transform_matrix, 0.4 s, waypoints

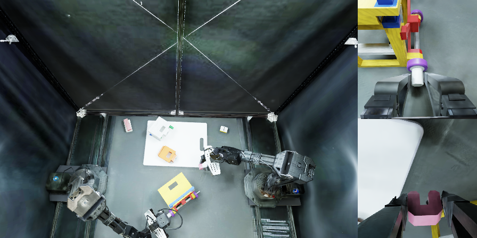R 98 -141 63, -9 30 -95, -97 -25 1, 27. L -151 35 20, 45 -61 -65, -80 -59 0, 19. Camera -177 10 1254, 42 -2 -91, 2 -100 3
right matrix: 0.237 -0.968 -0.086 0.098 -0.919 -0.252 0.303 -0.141 -0.315 0.007 -0.949 0.063; gripper: 0.027
left matrix: 0.387 -0.805 0.449 -0.151 -0.524 -0.593 -0.611 0.035 0.758 0.001 -0.652 0.020; gripper: 0.019

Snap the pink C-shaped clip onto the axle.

right matrix: 0.534 -0.820 -0.207 -0.011 -0.769 -0.572 0.286 -0.136 -0.353 0.007 -0.936 0.065; gripper: 0.000
left matrix: 0.387 -0.805 0.450 -0.150 -0.524 -0.593 -0.611 0.035 0.758 0.001 -0.652 0.021; gripper: 0.000
